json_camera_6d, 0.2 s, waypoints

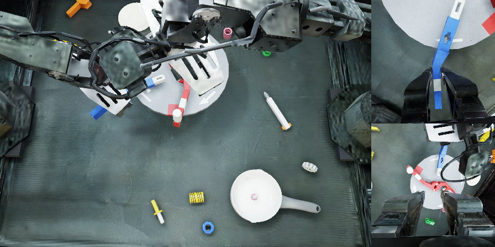R -19 -101 528, -20 14 97, -52 -85 2, 24. L -152 -59 698, 18 15 97, 69 68 -23, 12. Camera 776, 0 -33 -95
{"right": {"position": [-0.019, -0.101, 0.528], "rotation": [-0.831, 0.500, -0.243, -0.519, -0.855, 0.016], "gripper": 0.024}, "left": {"position": [-0.152, -0.059, 0.698], "rotation": [0.695, -0.718, -0.024, 0.695, 0.680, -0.233], "gripper": 0.012}}

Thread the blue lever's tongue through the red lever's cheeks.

{"right": {"position": [-0.014, -0.129, 0.522], "rotation": [-0.947, 0.168, -0.275, -0.223, -0.957, 0.184], "gripper": 0.025}, "left": {"position": [-0.138, -0.062, 0.707], "rotation": [0.699, -0.715, -0.033, 0.689, 0.685, -0.236], "gripper": 0.000}}
